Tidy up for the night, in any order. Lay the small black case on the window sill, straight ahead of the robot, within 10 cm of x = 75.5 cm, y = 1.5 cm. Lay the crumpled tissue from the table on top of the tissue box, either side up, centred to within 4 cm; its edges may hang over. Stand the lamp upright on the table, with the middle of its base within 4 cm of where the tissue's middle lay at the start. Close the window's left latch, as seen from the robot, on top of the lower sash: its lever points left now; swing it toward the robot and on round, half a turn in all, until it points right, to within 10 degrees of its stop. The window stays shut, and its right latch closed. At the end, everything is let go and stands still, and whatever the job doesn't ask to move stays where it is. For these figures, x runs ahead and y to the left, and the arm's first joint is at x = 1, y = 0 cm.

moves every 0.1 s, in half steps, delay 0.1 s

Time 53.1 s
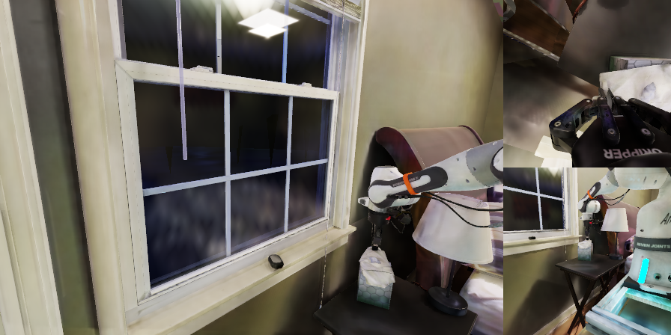C512 R629636484500600500459500409009e653531373

hold
hold
hold
hold
hold
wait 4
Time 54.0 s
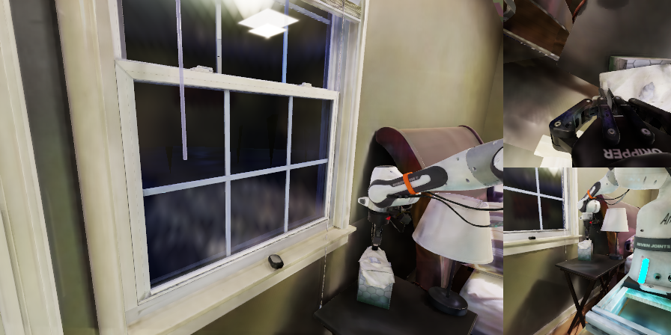C512 R629636484500600500459500409009e653531373

hold
hold
hold
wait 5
R500500500500500500526
R500500500500500500526
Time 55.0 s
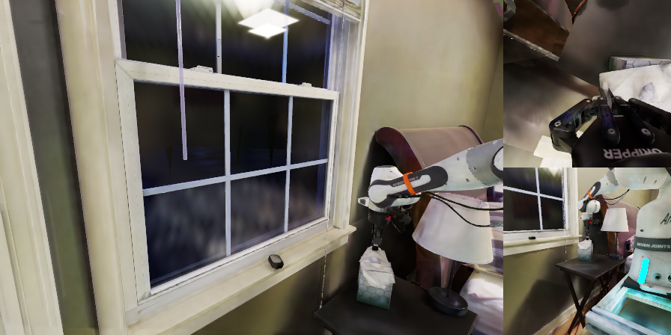C512 R629636484500600500459500409009e653531373

R500500500500500500525
R500500500500500500516
R500500500500500500506
hold
hold
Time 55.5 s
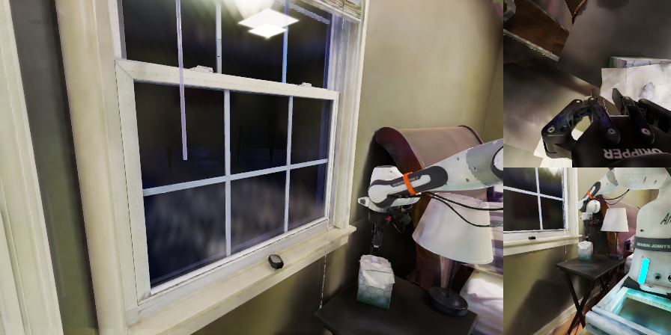C512 R629636484500600500459500409035e653531373

hold
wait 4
R495474496
R491446489
R494426456502490487500
R495416421503482477500
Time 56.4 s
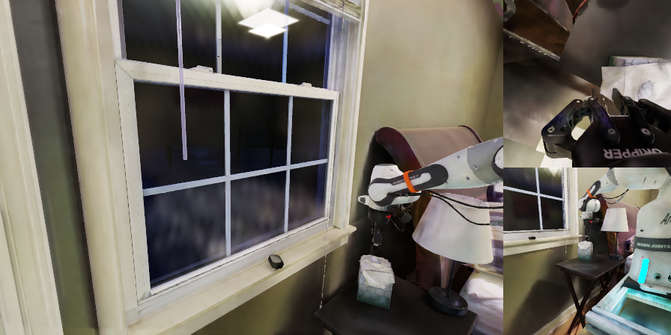C512 R629632484501600501460501408035e652526371

R503440395503476469500
R514466385505472460500
R517490403507478467500
R523506405508478466500
R525510408510478465500
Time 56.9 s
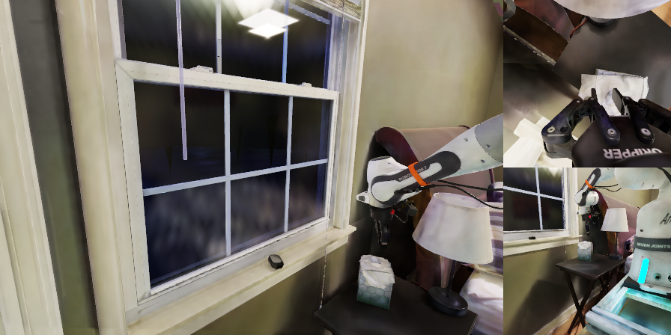C512 R629625466519598502475507404035e649510361

R520506425511480471500
R518504426512476468500
R518502426514472463500
R510498449513478470500
R511502450513476470500
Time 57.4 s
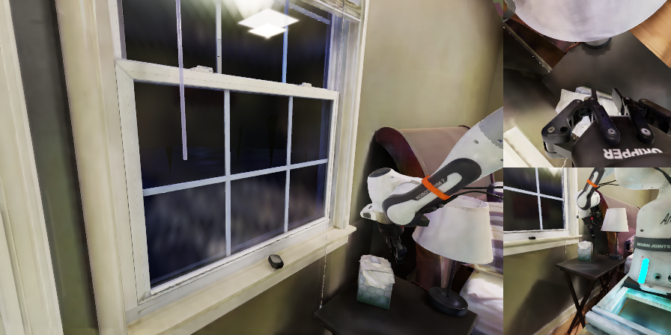C512 R635629451538592508491513401035e645501354

R516502455514472467500
R523510455515468462515
R523516455516466459515
R523520464514464460513
R523522471514464460500
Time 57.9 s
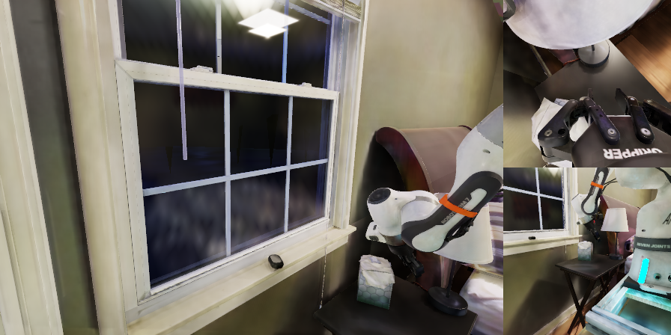C512 R643633440557580521512517402050e640498350

R529522482513464458500
R531520490514464456500
R530524497514464456500
R528532505513464458500
R527540512513464458500
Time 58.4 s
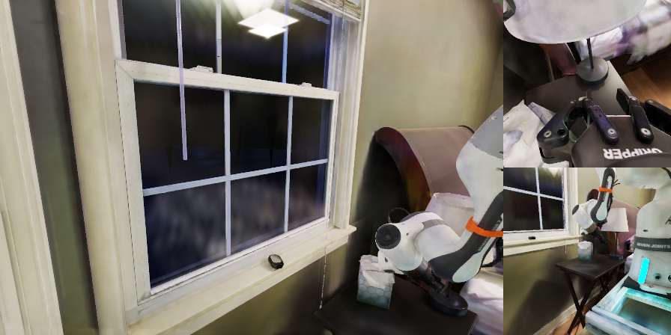C512 R653637432571560537537514408050e636499351

R529546518513464458500
R524548523513464461500
R516548525511466466500
R507542528510470474500
R492530532509478483500
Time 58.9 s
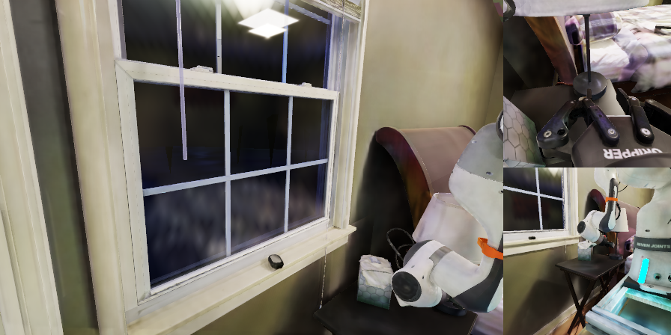C512 R664644430575540552555505417050e634505358

R486526533511480487500
R484520534510480490500
R484520534510480490500
R484524529509482491500
R483524528509482491500
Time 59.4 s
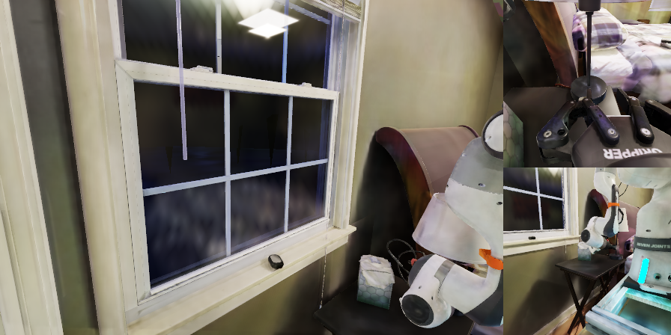C512 R667646431575532558561500421050e633510362

R483526528509482491500
R482526529509482491500
R476522527509484495500
R472518527508488498500
R468516529508488502500
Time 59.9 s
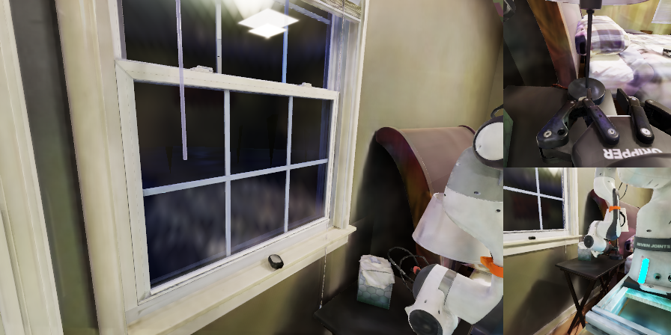C512 R670648430575527561564497423050e632513365

R467512532508490502500
R467512532508490502500
R469512531506490503500
R473514526506492503500
R482512521504496503500
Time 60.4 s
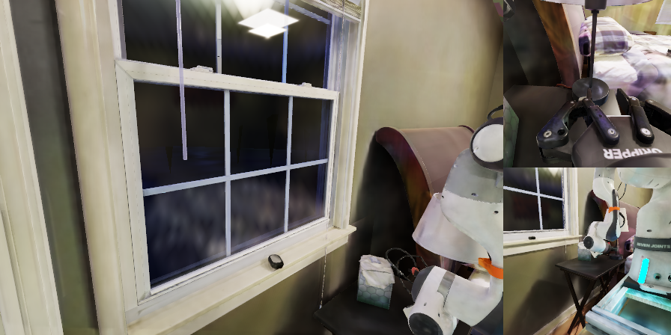C512 R667649432572526564567499426050e632515366

R493510513
R498506505
hold
hold
R502496499
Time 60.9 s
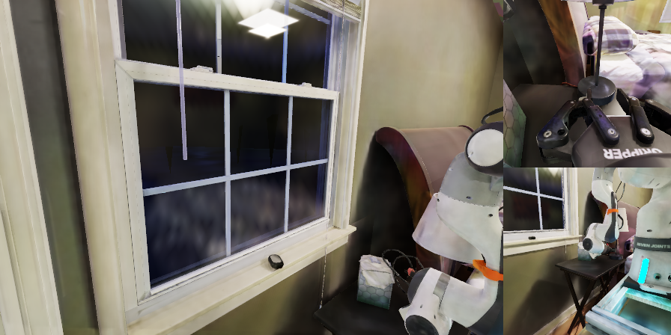C512 R665650434571526565567500426050e631516367

R502496499
R502496499
R502496499
R501496497
R501496497
R501496497
R501496497
R501496497
R501496497
R501496497
R501498497
hold
R501500497
R502500495
R524506514500492500500
R545512532500484500500
R567518550498478501500
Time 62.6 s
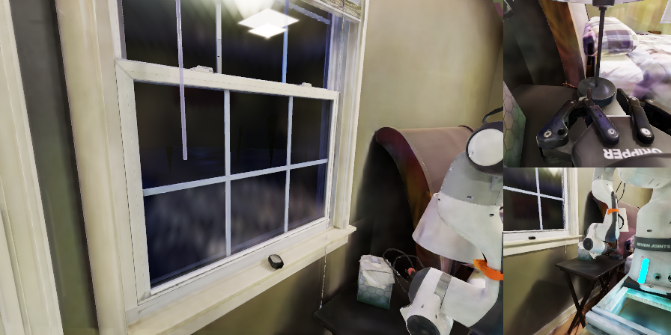C512 R667649436569525568570500428050e632516367

R577528556497478502500
R572532560497480504500
R550532552499484503500
R535532554499490503500
R522534552499492503500
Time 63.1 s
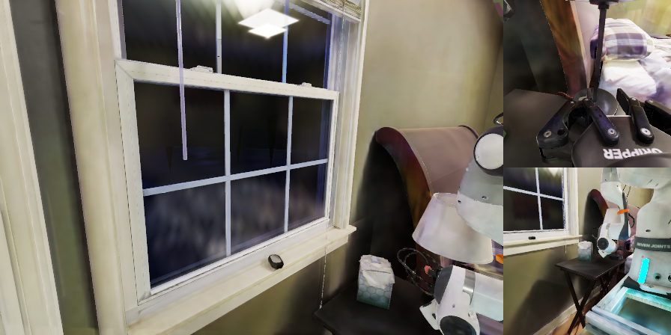C512 R681650443562525575577499436050e638517367

R518532552500494504500
R516532549500496504500
R517532543
R516530537
R509530529
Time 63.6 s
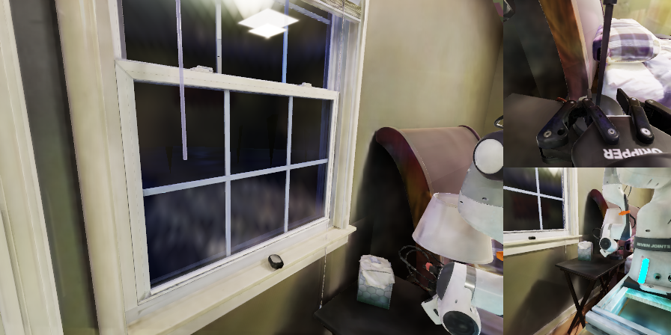C512 R685650449561524576578499438050e640519369

R508530527
R507530526
R509528529
R510528531
R507528526e493526516
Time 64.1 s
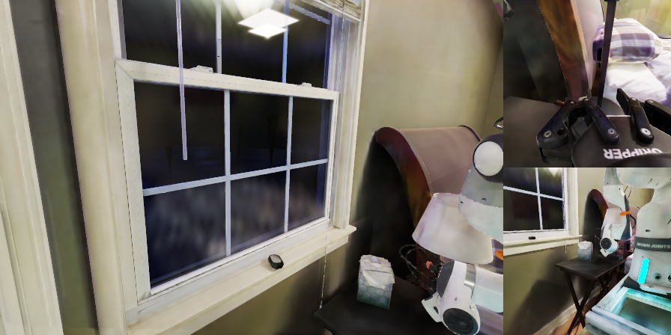C512 R686650452561525576578500437050e641520369

R503528521e492524514
R499528519
R494526517
R491526517498494501460
R491526517498494501460
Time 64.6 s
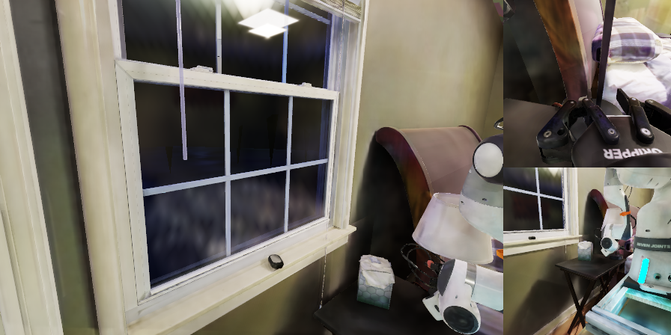C512 R688651453561525575578500437047e641521370

R493522516498496501460
R495518512499498503463
R499510507501500502473
R501502502500500500484
R502500499500500500489
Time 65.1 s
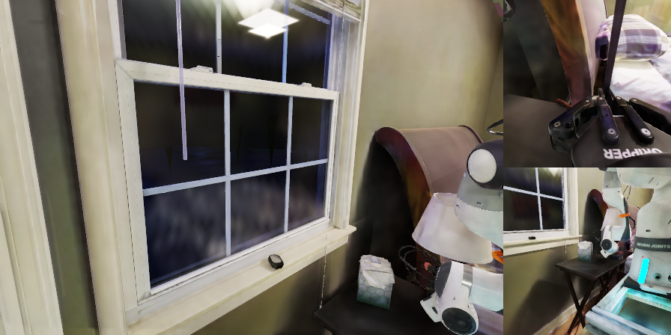C512 R687654455559526576579500439011e639523371

R502500499500500500489
R502500499500500500489
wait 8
R498484497
R494468494
R476450474500508500490
R457432455500514500490
R436432435500522500490
R419432424501526497490
R423432428502524495490
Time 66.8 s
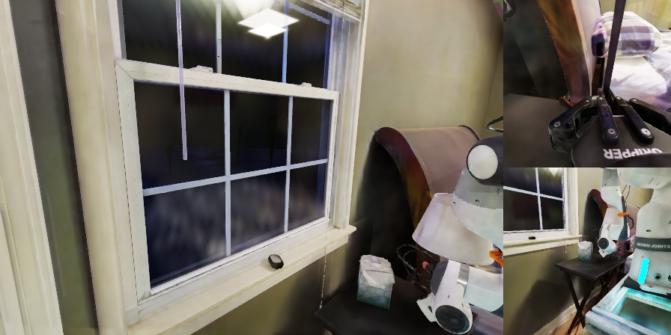C512 R681653449564529571574502432011e636520370

R427432426502524492490
R432434423501526490490
R440434428502524487490
R436432430502524487490e450458464
R432432430501524486490
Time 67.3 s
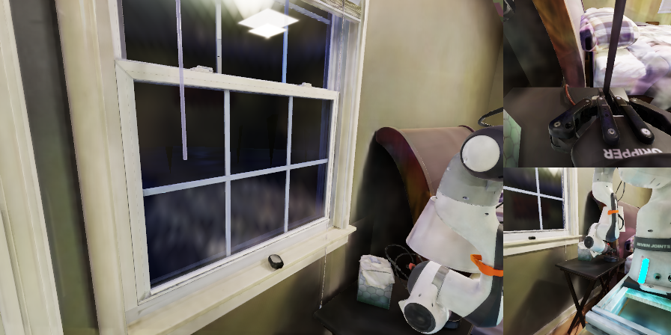C512 R668653438574531560562503422011e628518367

R437432437501522486490
R430432440501522486490
R428432441499522487490
R433434446499520487490
R428434453499520487490
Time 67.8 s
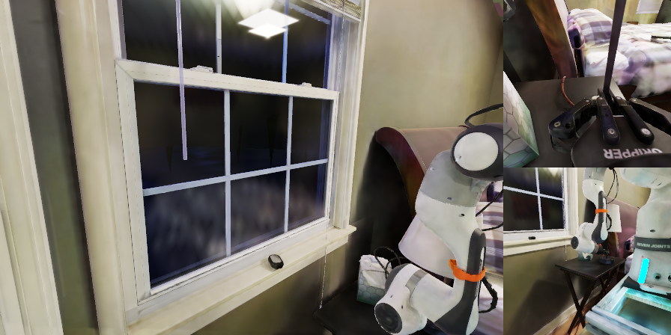C512 R654652427581531549551503414011e620517366

R424436458499520487490
R428438462499520487490
R423442465499518487490
R420446467498518485490
R425452468497518486490
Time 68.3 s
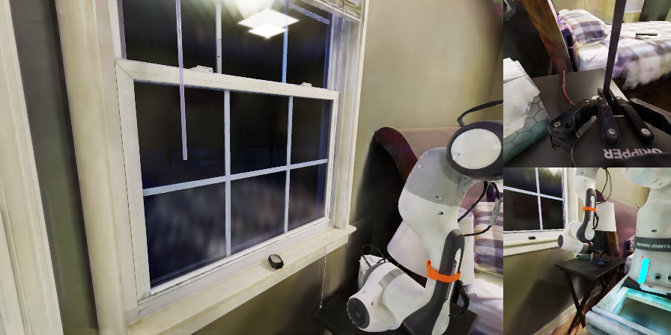C512 R639650421586531540541504409011e614518364

R419454470496518484490
R416456469496518484490e446512484
R422456470496518484490e448512485
R415454470496518484490
R412454469496518484490
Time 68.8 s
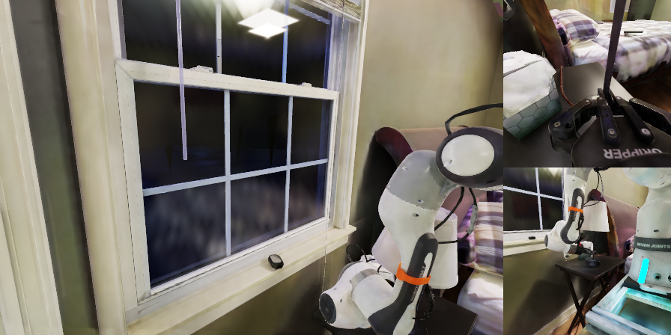C512 R624650418589531532533504406011e606522364

R419454470494516485490
R423464469494516485490
R435472470494516485490
R449474474492514486490
R466482476492510486490
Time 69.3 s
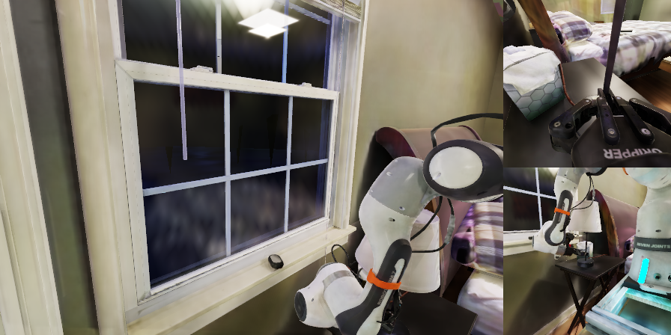C512 R611652415592530526526504404011e600528364

R479484479492508486490
R489482481492506486490
R492480482493506488490
R494486481492506490490
R495490478492506490490
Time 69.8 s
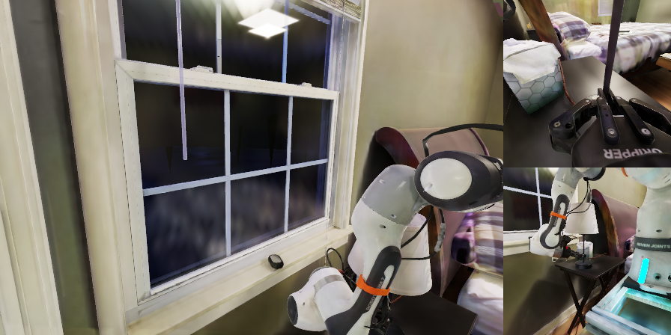C512 R609654415592529525525503403011e598532364

R496492477492506490490
R495498475493504492490
R495504475493504492490
R495506475493504492490
R496506477493504492490
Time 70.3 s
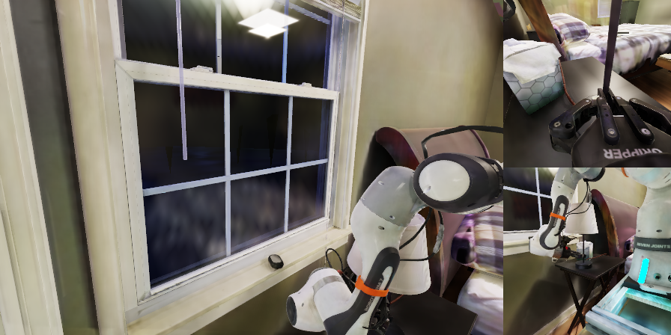C512 R609654415593528525525503403011e597533365

R496506477493504495490
R495506475493504495490
R495506475493504495490
R495506475493504495490
R495506475493504495490
R495506475493504495490
R495506475493504495490
R496506477493504495539
R495506475493504495539
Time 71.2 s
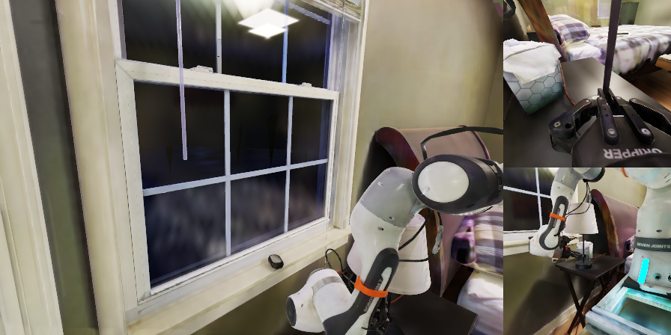C512 R609654415593527525525503403011e597534365

R495506475493504495538
R496500480493504495528
R496490489495504496519
R498482497498502497509
R501482502
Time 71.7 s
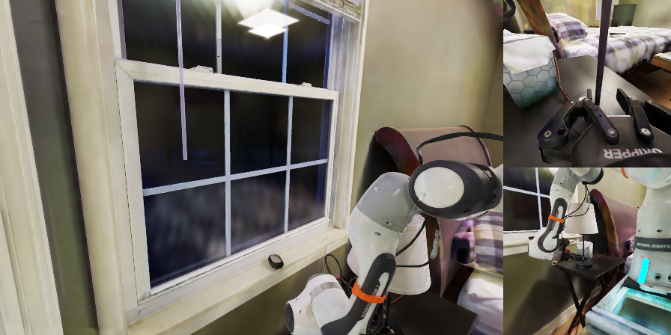C512 R608656412594526522523500403049e596536365

R503486501
R504490500
R503492498
R502492499
R502494499
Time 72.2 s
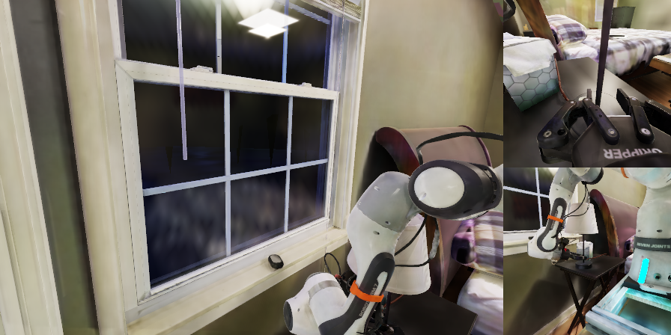C512 R608655413594525522523500403049e595536365

R503494498
R486496492
R467498486
R442496478498500501539
R426494475500500500539
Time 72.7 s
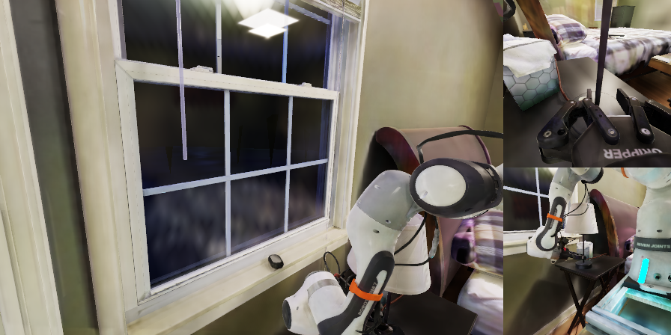C512 R605654411594526522522500403051e594535364

R426492477500500500537
R434494480501500497527
R448498481501500497517
R461502483501502497508
R468506488
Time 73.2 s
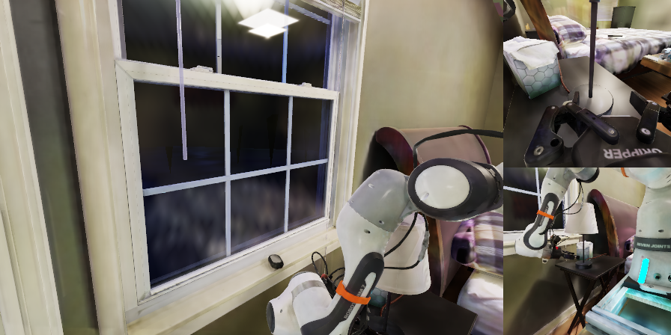C512 R594651406594526523524500403089e590535361

R475508491
R476510493
R477510492
R477510492
R477510492
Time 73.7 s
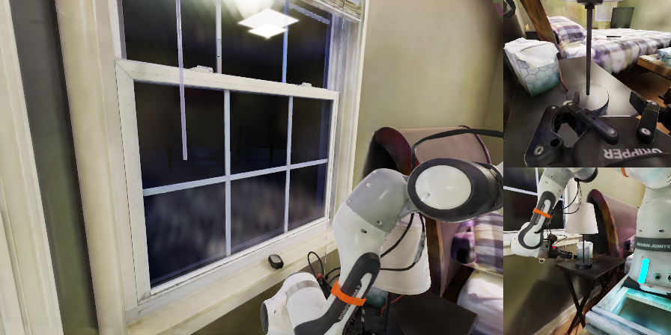C512 R590649404594526522523499403089e589535360

R479512496
R485514497
R488514500
R491516500
R492516502
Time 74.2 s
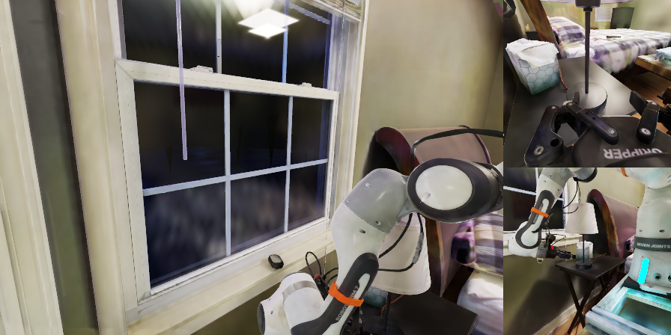C512 R589649403594526522523499403089e588535359

R492516502
R492516502
R494512501
R496508500
hold
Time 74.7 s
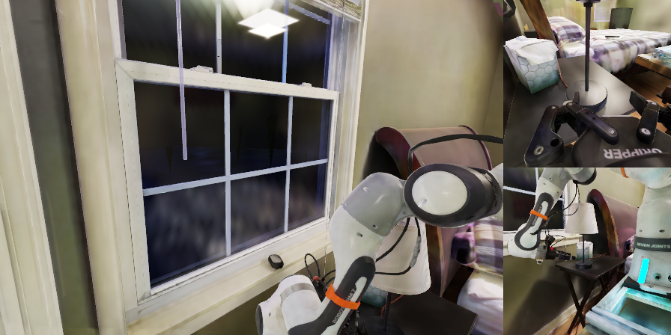C512 R588651403594525521522499402089e587538360

hold
R501496502
R501496502
R503496501
R503496501
R503496501
R503496501
R503496501
R503496501
R503496501
R503496501
R503496501
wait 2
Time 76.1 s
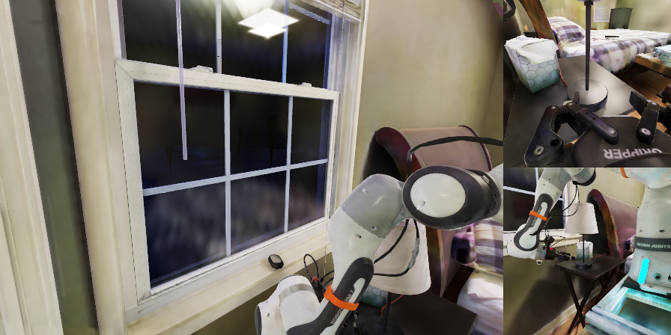C512 R588651403594525521522500402089e587538360

hold
hold
hold
hold
hold
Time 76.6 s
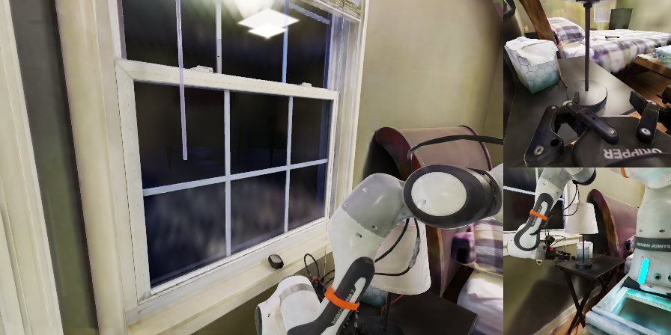C512 R588651403594525521522500403089e587538359

hold
hold
hold
hold
hold
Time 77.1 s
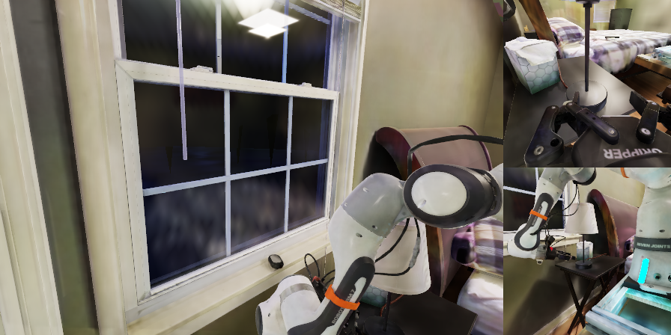C512 R588651403594525521522500402089e587538360

hold
hold
hold
hold
hold
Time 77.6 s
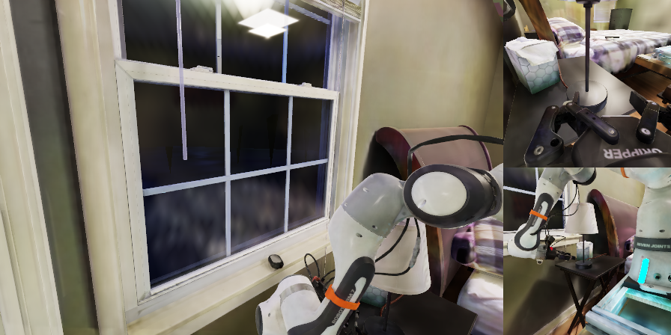C512 R588650403594525521522500403089e587538360

hold
hold
hold
hold
hold
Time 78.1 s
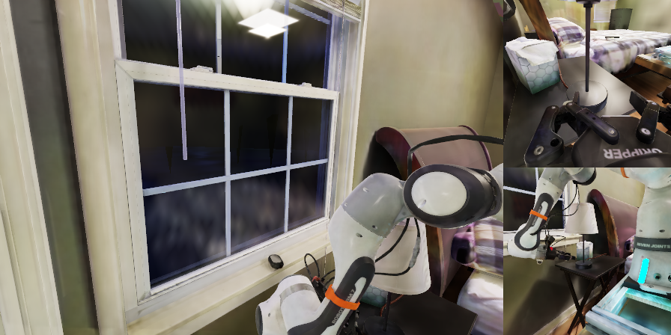C512 R588650403594525521522500403089e587538360

done
